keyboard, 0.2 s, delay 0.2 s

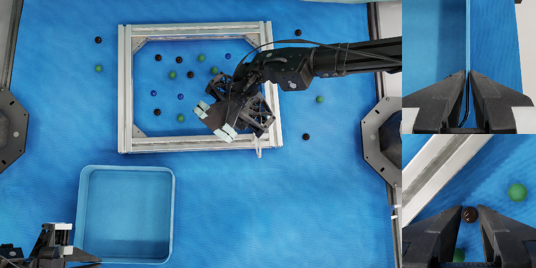R 88 775 199, -18 96 -22, -74 2 67, 14. L -184 730 -96, 73 68 -1, -2 1 -100, 3. Camera 791, 3 98 21, 100 -3 0

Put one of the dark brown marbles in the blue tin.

R> a2 r16 s2 x12 L> x3
